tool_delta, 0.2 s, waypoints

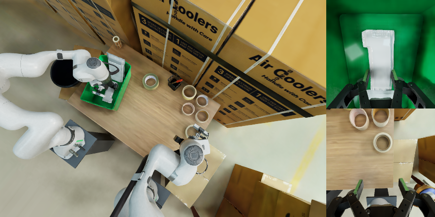R 123 954 -25, 6 99 8, 82 0 -57, 85. L -370 1175 362, -2 100 -9, -95 2 32, 53. Camera 1201, 0 98 18, 100 0 0

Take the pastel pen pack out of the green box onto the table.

R500500500500500500501 L509507477498502501459
